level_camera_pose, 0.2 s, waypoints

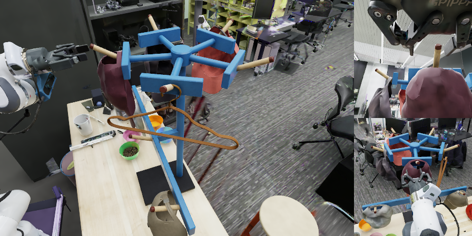R -293 303 655, 96 -9 25, 25 -2 -97, 65. Camera 1039, 0 67 75, 100 0 0
R427576414596491525525498403065

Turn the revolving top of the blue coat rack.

R430574412597490523523501403065
